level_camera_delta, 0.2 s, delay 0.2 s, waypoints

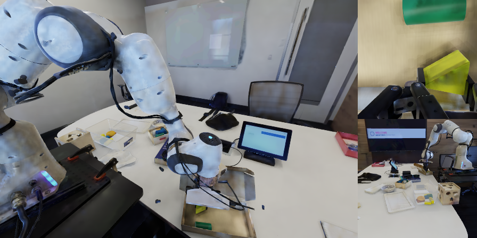R 80 602 372, -3 100 0, -98 -3 17, 41. Camera 633, -1 46 89, 100 2 0

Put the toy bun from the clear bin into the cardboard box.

R503510498500500497515
